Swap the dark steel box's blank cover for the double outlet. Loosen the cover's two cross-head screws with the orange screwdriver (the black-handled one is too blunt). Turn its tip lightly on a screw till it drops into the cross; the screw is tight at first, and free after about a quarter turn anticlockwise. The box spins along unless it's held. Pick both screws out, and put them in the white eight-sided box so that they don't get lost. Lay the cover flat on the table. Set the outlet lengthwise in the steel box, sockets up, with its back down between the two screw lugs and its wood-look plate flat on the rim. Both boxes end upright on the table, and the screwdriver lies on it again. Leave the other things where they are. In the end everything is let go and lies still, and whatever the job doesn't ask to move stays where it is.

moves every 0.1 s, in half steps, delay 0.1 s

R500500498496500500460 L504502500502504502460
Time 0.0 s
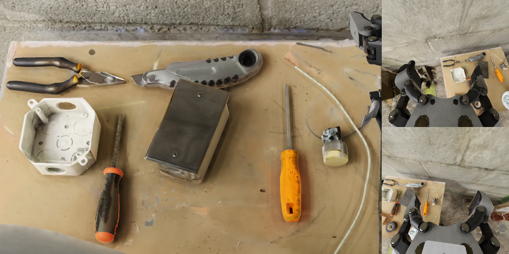C563 R528685368498559580600500503121e528679245 L413680383520560578597499476121e387674259

R498500498492502501460 L508506497504510504460
R496496498486504501460 L517516492509518509460
R494496497482502502460 L523520490513526511460
R492494499480502502460 L527526488515530513460
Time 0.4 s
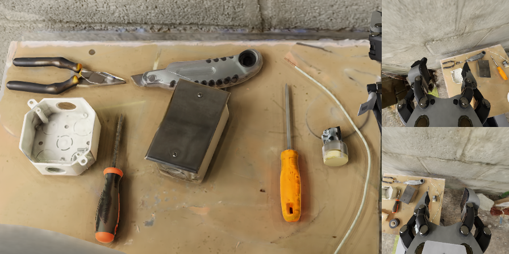C563 R528686366499566575600501501071e528679249 L416680382525556579594504467070e384674257

R492496497476504502472 L525528488515530515460
R492494497474506502487e580478559 L527530486515532515460
R492492499474506502500e708414560 L525528488515532515466
R506496495471502495500 L525530488515530515482
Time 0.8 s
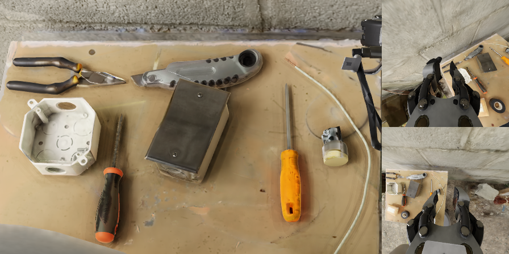C563 R524686364497579562600507497036e537675260 L422684380538548579583518448009e376671254

R523502490469504489500e679360572 L527528488517530515500
R526498494471504491500 L527528486515532515500
R518494496473504492500 L527528486515532515500
R510492497474506496500e550394564 L527526490517532515500
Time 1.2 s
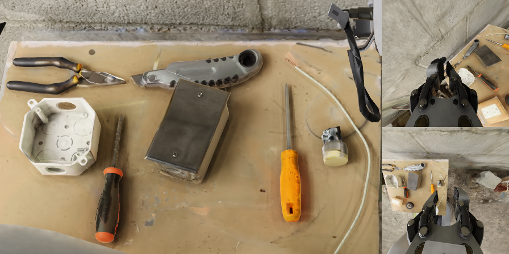C563 R523687361498590543600505493036e569652273 L429689376551543575568534434000e368668254

R510492499474506496500 L527526490518532517500
R510490501474506496500 L525526490516532517500
R504492500474506498500 L527524488515532515500
R504492500474506498500 L527524490517532515500
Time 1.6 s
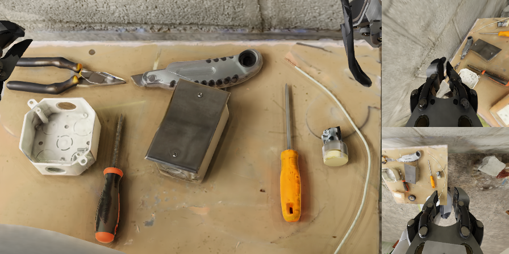C563 R523687358499597522599503489036e574634285 L435694373563539567547549426000e361665259

R502492498474506500500 L527526490517532515500
R498492500474506500500 L527526492517532515500
R498494500474506500500 L527524492517532515500
R498494498474506498500 L527522492517532515500
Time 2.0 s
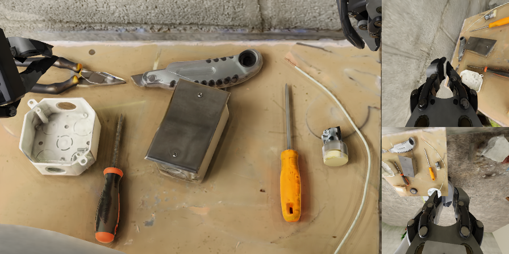C563 R522686356498600502599502484036e573622293 L441699370574538555524562425000e356663266

R498494498474506498500 L525522492517530515500
R496498498476504500500 L525522492517530515500
R494504497480504500500 L527524490517532515500
R487518491488502497500 L527522492519532514500
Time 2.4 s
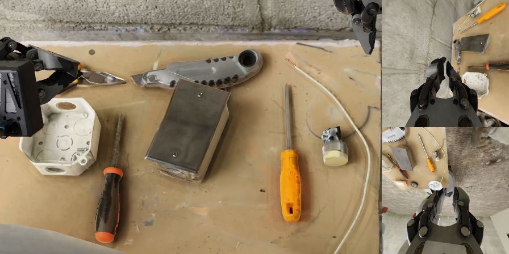C563 R520686354496599483598500480036e568612301 L446704367581540543501573431000e354660275

R481528488494498499500e485488515 L525522492519532514500
R472546482504496500500e496500504 L525522492517532515500
R474558482514494495500 L526522494517532515500
R465562473516492497500 L526520494517528513500
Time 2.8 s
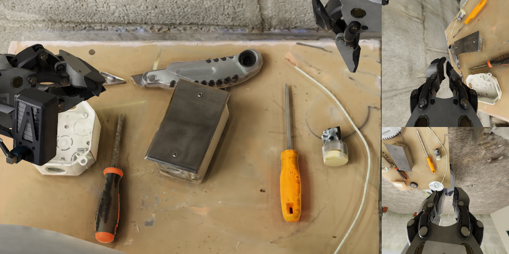C563 R516693352498599483598499481036e566611303 L451709364586543528478580444000e354658284

R465566471518490498500 L526518494515526513500
R474550476514492501500 L522514494511520509500
R474552474514494499500 L520510496511520507500
R470558479520494498500 L521516492513524509500
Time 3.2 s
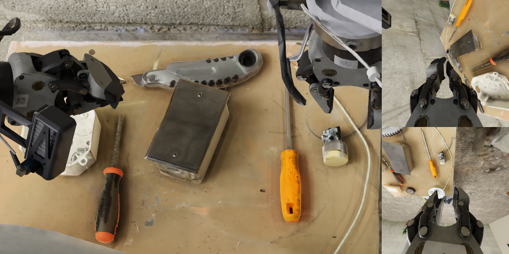C563 R511704349500600497599499486036e568618301 L455713363586548518463583457000e357657291

R471552472512492499500 L520512494513520509500
R478548476514492497500 L522512494513520509500
R471552485520492496500 L523516492513524509500
R474548476514492497500 L520512494511520507500
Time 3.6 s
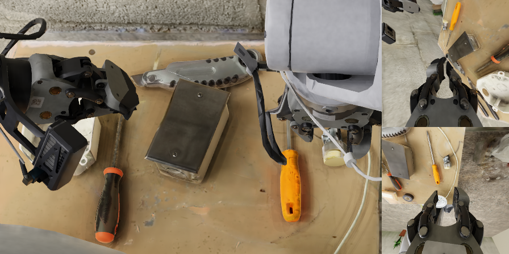C563 R505715346501600510599500489036e567619301 L458717361585552509452583472000e359656297

R474548478514492497500 L520512496511520509500
R474550480516494499500 L522514494513522511500
R473550472512492497500 L522512494511520507500
R478540476510494497500e481520512 L518510494508518505500
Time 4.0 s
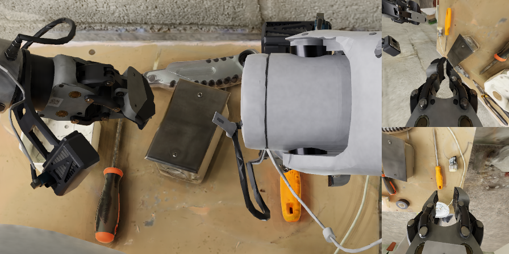C563 R500725344502597522600499493036e564622304 L461720360582557501443581486000e363655302

R480532482508494499500 L514510497509516507500e511482529
R484528483506496499500 L514508497508514505500e507480530
R487524487504498500500 L508506497507510505500
R489520487504498500500 L504508498505508506500
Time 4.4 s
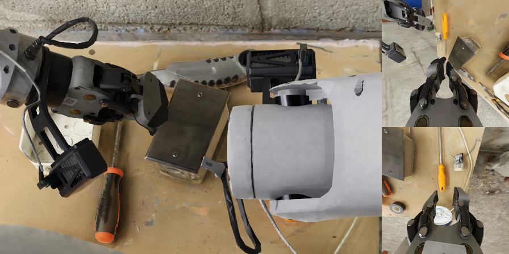C563 R497730342503596529600499496036e561625305 L464722359580560496439580497000e365653307

R493514493e485492515 L506504499502506502500
R495514492e483486518 L506502499502504500500
R494508501504496498500 L504504500502504502500e499484516
R494510501506496497500 L506504497504506504500e500482520
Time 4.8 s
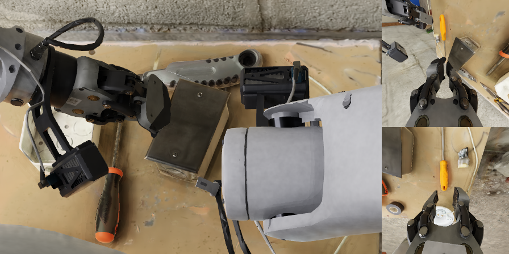C563 R496733340502595530600499497036e559626307 L464723359578562494438579501000e366652309

R493514495504498500500 L502504500504506504500
R495512492e487494511
R498506496e489488513
R500498504
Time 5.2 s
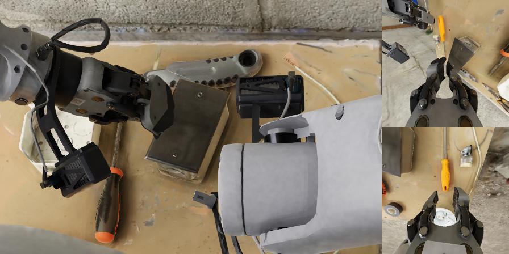C563 R495735339502595532600499497036e558626307 L465723359577563493437578504000e367650311

R501498506
hold
hold
hold
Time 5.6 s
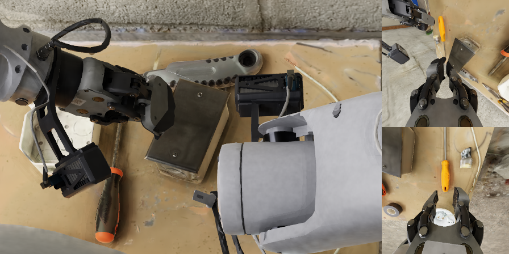C563 R495735340502595533600498498036e557626308 L465723359577563493437578504000e367650311

hold
R500516500
R500532500
R499528494
R499524492e477496516
R498524496e474492518
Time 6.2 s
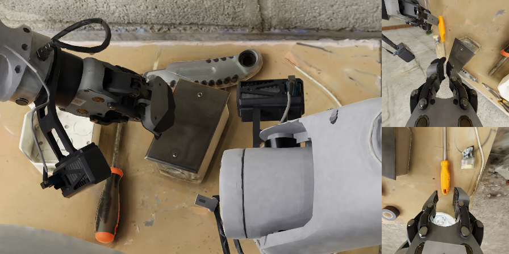C563 R495740340502595533600499497036e555627309 L465723359577563493437578504000e367650311

R502522502
R500518502
R500518498
R500518496e479494514
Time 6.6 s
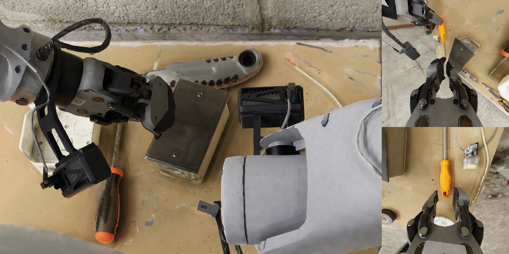C563 R495743340502594533600498498036e552627311 L465723359577563493437578504000e367650311

R500512496e477488516
R502508502
R500510504
R502508500
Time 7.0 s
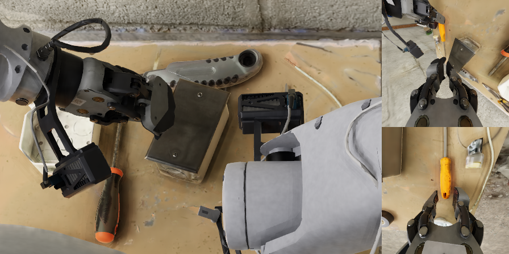C563 R495746340502594533600498498036e549626313 L465723359577563493437578504000e367650311

R499506494e490498505
R497504494e492496505
hold
hold
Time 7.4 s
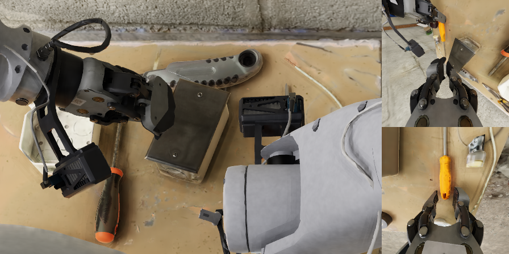C563 R494747339502595532600498498036e548626314 L465723359577563493437578504000e367650311

R500498502502500500464
R502500502500500500464
R500500498500500500477
R500500498500500500481
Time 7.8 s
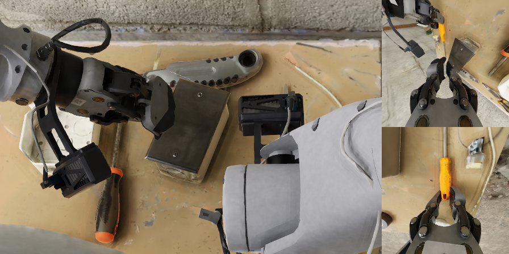C563 R495747340502594533600498498019e547626314 L465723359577563493437578504000e367650311

R500500498500500500481
R500502496500500500481
hold
hold
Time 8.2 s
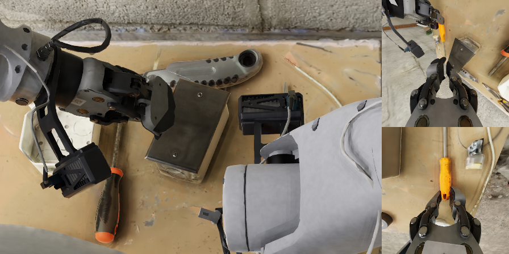C563 R495747340502594533600498498019e548626314 L465723359577563493437578504000e367650311

R500488498
R500476500
R498450504500498500490
R499432508e509438509
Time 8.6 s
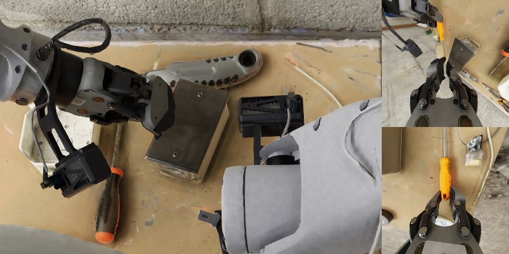C563 R495744339503595532600498498019e548624314 L465723359577563493437578504000e367650311

R497436512502488502490e499430512
R499450514504478500490
R501472512502470498490
R499486512502464500490
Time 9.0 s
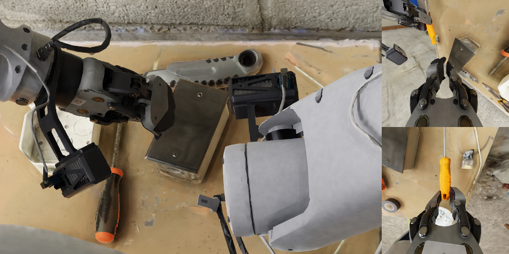C563 R494734339499595532600498509019e549612315 L465723359577563493437578504000e367650311

R503490514502462500490
R503492514502462498490
R503492516502464498490
R503492516502464498490
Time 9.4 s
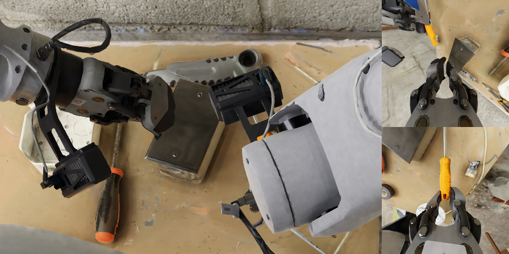C563 R494732340489595530594499535019e546605317 L465723359577563493437578504000e367650311

R504492518504464498490
R504494518504464498490
R503494516502464498490
R503494516502462500490e496484500
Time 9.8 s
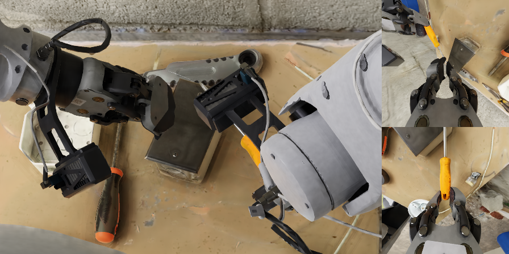C563 R494731342482595527581499558019e543599318 L465723359577563493437578504000e367650311

R504492518502462500490e498488498
R506494518502466500490
R506492520504466498490
R503494516502464498490
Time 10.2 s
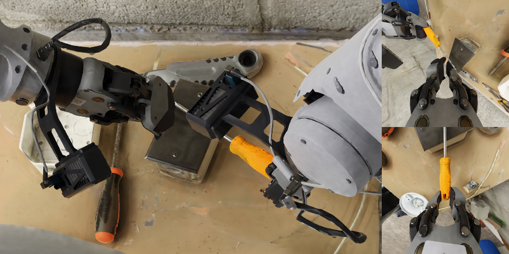C563 R494731343475594521563499578019e541597318 L465723359577563493437578504000e367650311

R501494516502464498490
R504494518504468500490
R501494514502476500490e500498500
R503496512502486498490
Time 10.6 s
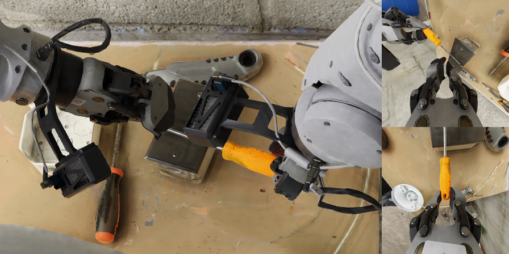C563 R495730345471594515542499591019e538595319 L465723359577563493437578504000e367650311

R499496510502494500490
R498498504
R498498504
R498500504
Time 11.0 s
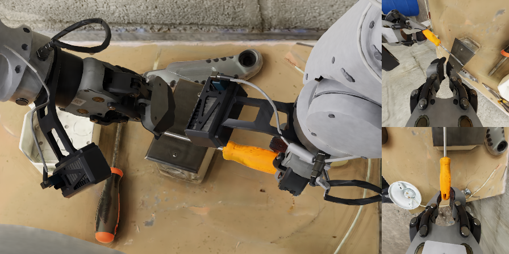C563 R495729346471595514538498592019e539595318 L465723359577563493437578504000e367650311

R498500504
R500498504
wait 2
R500496502
R500492502
R500478502
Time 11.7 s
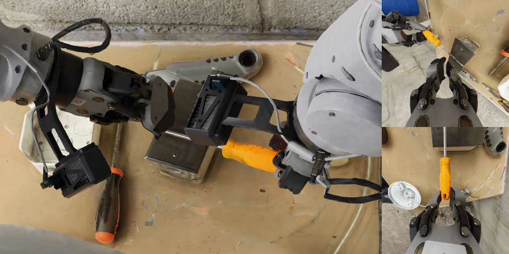C563 R495729346470594514538498592019e539594318 L465723359577563493437578504000e367650311

R500466498
R498450500498500496490
R496440502497500492490
R487432509497500490490
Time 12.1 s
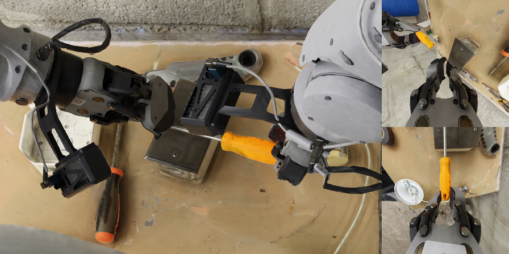C563 R496722346473595513538498592019e539589317 L465723359577563493437578504000e367650311

R481428510497500488490e496450482
R471428515497498488490e495456484
R465430515497500492490
R460434520499500492490
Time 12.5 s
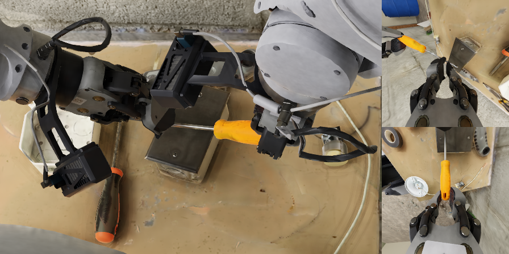C563 R493709347482598509538499592019e537580314 L465723359577563493437578505000e367650311

R456438522499498490490
R448444525497498490490
R444448527497498490490
R440456529499498490490
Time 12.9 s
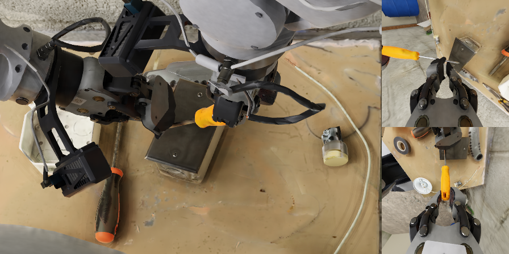C563 R485698350489599505538499592019e530574313 L465723359577563493437578504000e367650311

R436462530499500488490e455506510
R436470528499500490490e457518514
R432478526497500494490
R440488521497498494490
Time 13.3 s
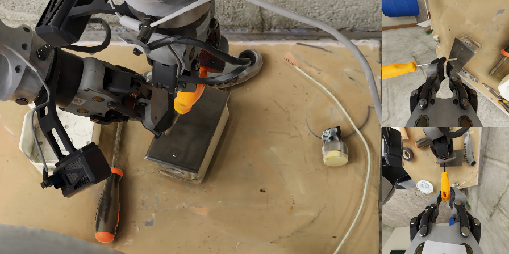C563 R474691355498600503538498592019e520575315 L465723359577563493437578504000e367650311

R443492519497498494490
R461496512
R473498508500500498490e487520509
R494500501500506498490e507514507
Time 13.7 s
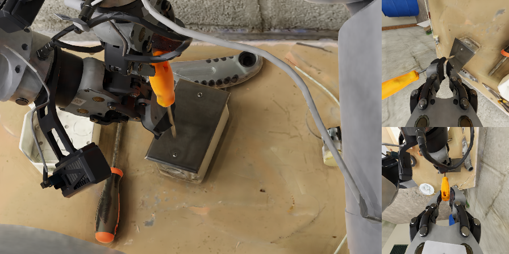C563 R466689358502600502537497593019e512578317 L465723359577563493437578504000e367650311

R505502493498512500490
R513502493498522500490
R515504491498530498490
R515504493500536498490
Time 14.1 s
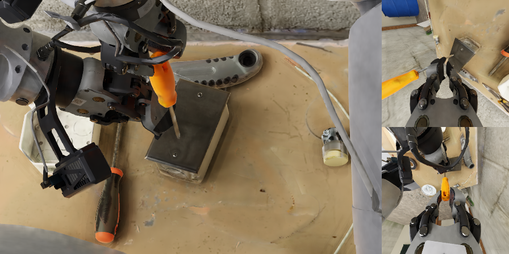C563 R466689358503600502548497588019e514580317 L465723359577563493437578504000e367650311

R513504493500538498490
R513502493500536498490
R513502493498536498490e522512504
R511502493498536498490e525514506
